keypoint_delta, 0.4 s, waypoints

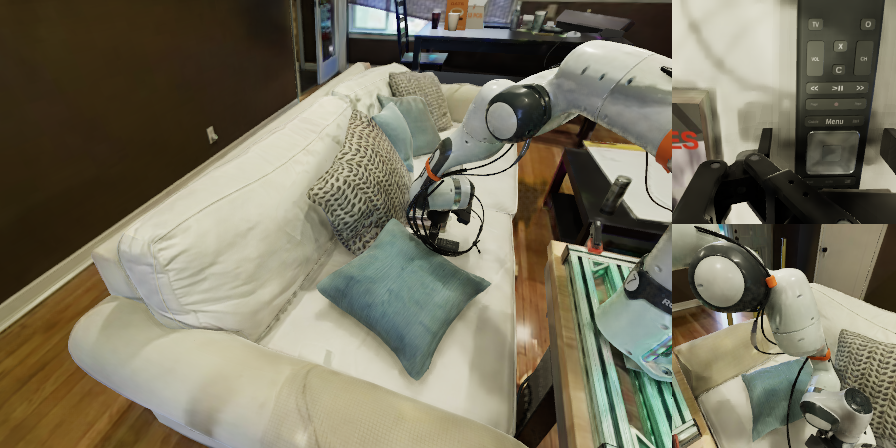R 337 820 963, -1 100 0, -36 0 -93, 76. Camera 844, -1 60 80, 100 1 0

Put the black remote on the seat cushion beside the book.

R507345497500500494504499502
